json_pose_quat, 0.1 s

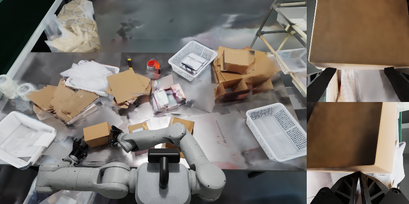R 397 356 106, 56 64 -52, 41 33 85, 4. L 332 527 84, 92 -18 -34, -36 -13 -92, 82. Camera -149 24 1281, 56 2 -83, 2 -100 -1
{"right": {"position": [0.397, 0.356, 0.106], "rotation": [0.150, 0.344, 0.801, 0.467], "gripper": 0.004}, "left": {"position": [0.332, 0.527, 0.084], "rotation": [0.319, -0.579, 0.577, -0.480], "gripper": 0.082}}

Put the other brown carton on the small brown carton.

{"right": {"position": [0.375, 0.372, 0.139], "rotation": [0.125, 0.334, 0.804, 0.477]}, "left": {"position": [0.336, 0.511, 0.114], "rotation": [0.306, -0.575, 0.575, -0.496]}}
